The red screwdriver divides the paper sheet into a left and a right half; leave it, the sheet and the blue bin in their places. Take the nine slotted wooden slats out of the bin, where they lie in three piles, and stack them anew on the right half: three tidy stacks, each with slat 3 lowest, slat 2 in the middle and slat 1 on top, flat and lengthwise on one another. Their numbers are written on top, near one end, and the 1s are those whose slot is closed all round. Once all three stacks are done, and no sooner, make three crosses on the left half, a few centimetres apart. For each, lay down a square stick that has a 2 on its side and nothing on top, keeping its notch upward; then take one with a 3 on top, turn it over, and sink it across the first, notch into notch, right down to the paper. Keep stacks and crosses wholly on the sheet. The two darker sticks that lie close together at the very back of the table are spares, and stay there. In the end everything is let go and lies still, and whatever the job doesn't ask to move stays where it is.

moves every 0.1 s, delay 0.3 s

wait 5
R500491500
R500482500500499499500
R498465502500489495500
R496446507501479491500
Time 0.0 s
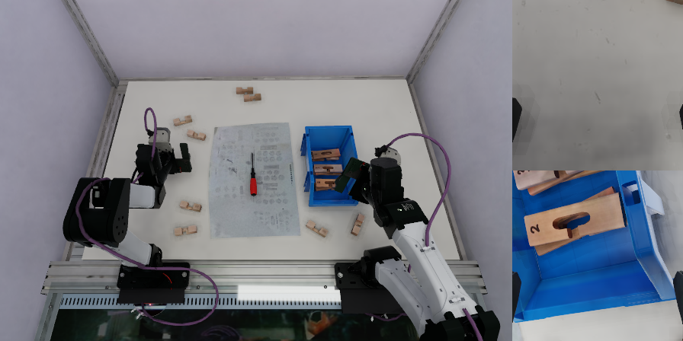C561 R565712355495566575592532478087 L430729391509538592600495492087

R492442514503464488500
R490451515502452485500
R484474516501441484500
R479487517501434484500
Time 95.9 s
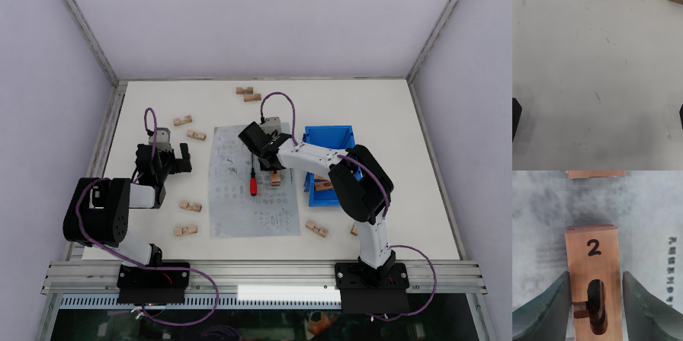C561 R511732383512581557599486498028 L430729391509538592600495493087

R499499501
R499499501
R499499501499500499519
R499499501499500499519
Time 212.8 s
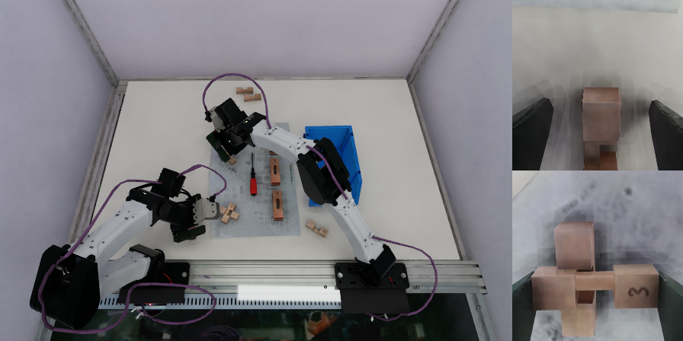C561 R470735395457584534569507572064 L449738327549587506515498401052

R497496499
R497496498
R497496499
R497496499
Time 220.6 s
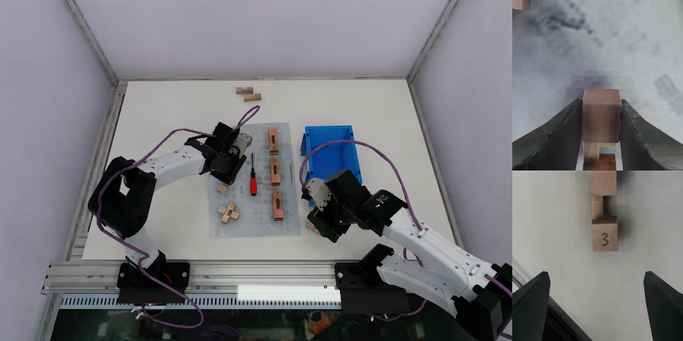C561 R544722325463590525559502581053 L477734369529589535582496443018

R497500503502498501500 L502497507504499500490
L501498506504499501490
R500502499 L501498504
R501503499 L501499502
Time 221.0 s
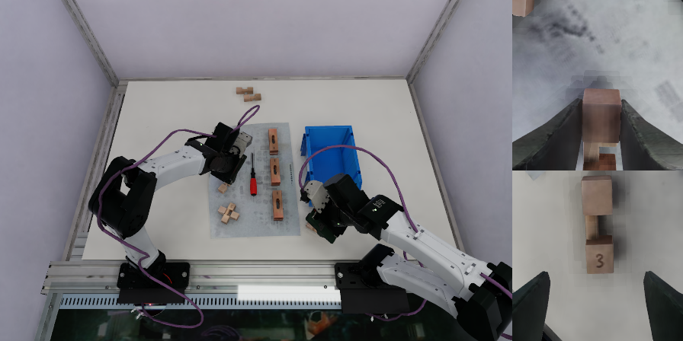C561 R543725326461588528558500581053 L477734370529588537582497443018

R501503499
hold
hold
hold
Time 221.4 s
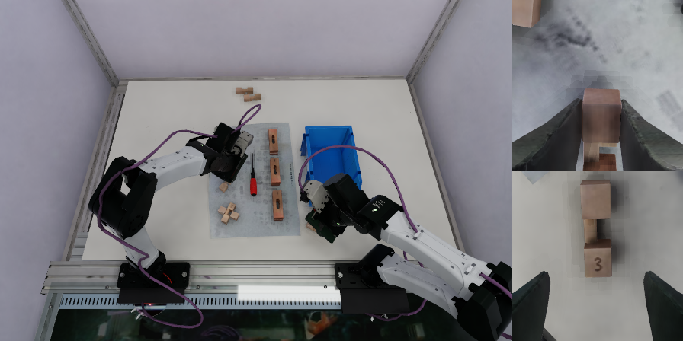C561 R543725326461588528558500582053 L478734371528587540583499444018

hold
R500509500 L499505499
R499517501499499500500 L499508499
R499521501 L500511500
R498514502 L500509501
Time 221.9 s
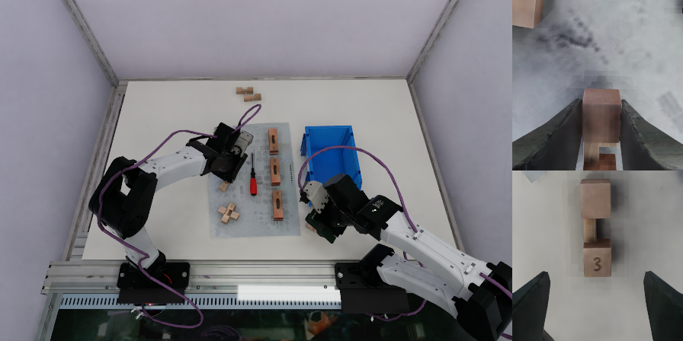C561 R543726327461588528557500582053 L477734371528587540583499444018

R496509503 L501506501
R496507503 L501503501
R497507502
R498508501
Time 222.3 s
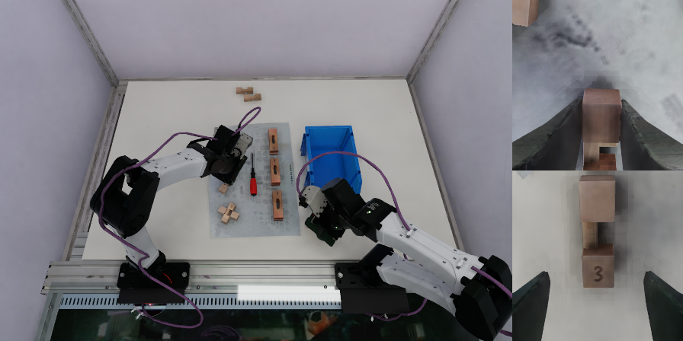C561 R544732326462589526556500583053 L477736370528588539583499444018

R498508501
R498508501
R498507501
R498504501
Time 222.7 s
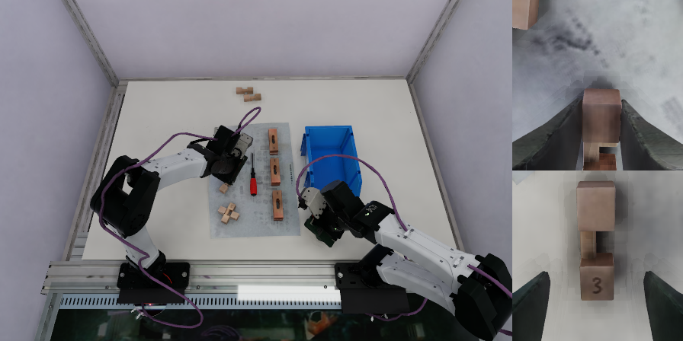C561 R544735326462588527556499583053 L477736371528587540583499444018

R497501502
R497499501
R498499501
hold
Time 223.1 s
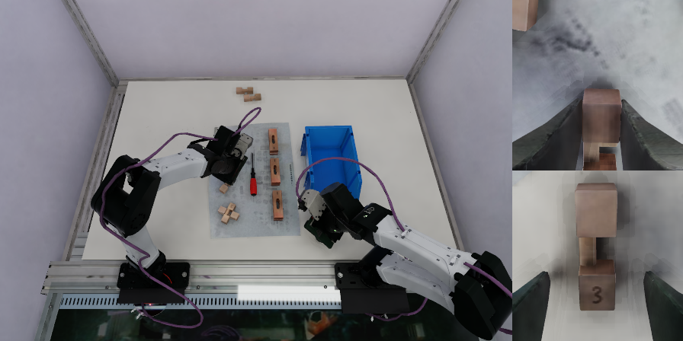C561 R543737326461588527556499583053 L477737371528587540583499444018

hold
R499500499499500501460 L500500500500500500535
R499500499499500501460 L499499500500500500535
R497493502503499503460 L500499500500500500532
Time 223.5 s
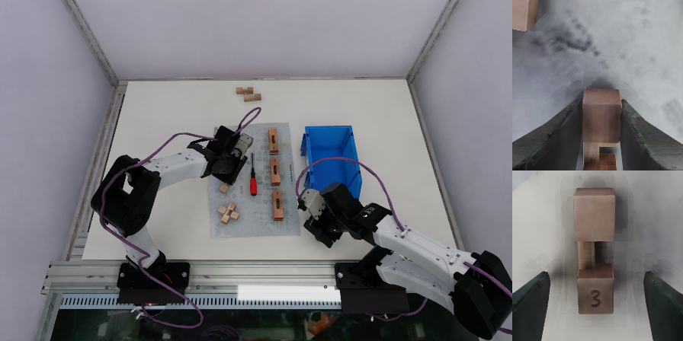C561 R543737326461588527556499583053 L477737371528587540583499444018

R495486505506500505482
R492468508510500509483 L500490502502500498500
R490452510512500512483 L501481503504500497500
R483439506503503519490 L502462504506500495500
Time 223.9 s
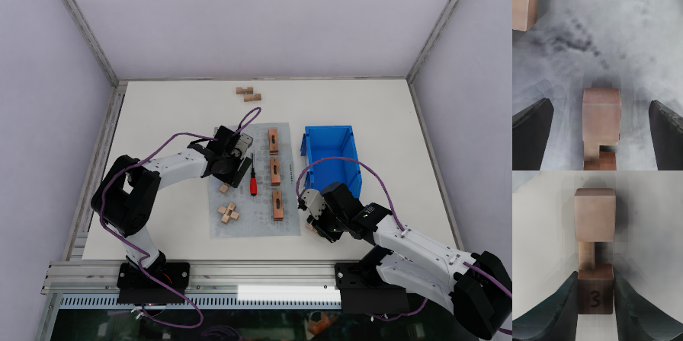C561 R543736327459587528556499583018 L477737371528587540583499444052

R476428504494505524490 L503443503509501493500
R469428500482507529490 L499424497513501486500
R465434493474507532490 L496412492517502481500
R462441491467507534490 L493409484520503475505
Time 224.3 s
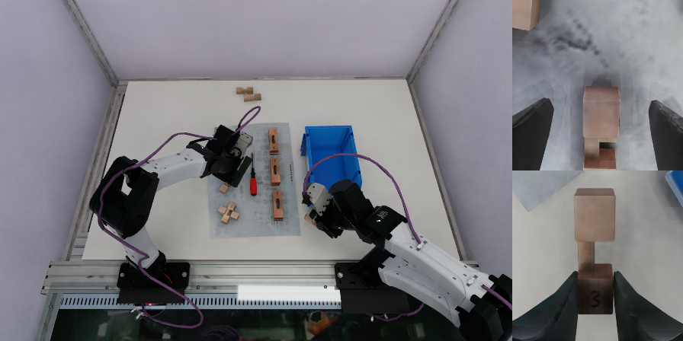C561 R539721330447576537558501582018 L477733371529586542583499444052

R460442492464508535490 L487417477520503473505
R458440497462509536490 L488427472520505472511
R456436502461510537490 L493428472521507470508
R457434509461510537490 L500428470525510468513
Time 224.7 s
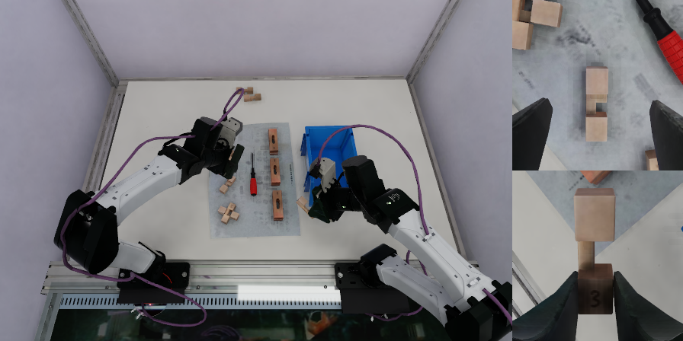C561 R530705332429566526560537571018 L475706368545567558582494443057

R458429514461509537490 L505428468528513467508
R460427518461507536490 L511432464531517466512
R463426520461505535490 L514434461534520465507
R467427520462503533490 L519435459536521464513
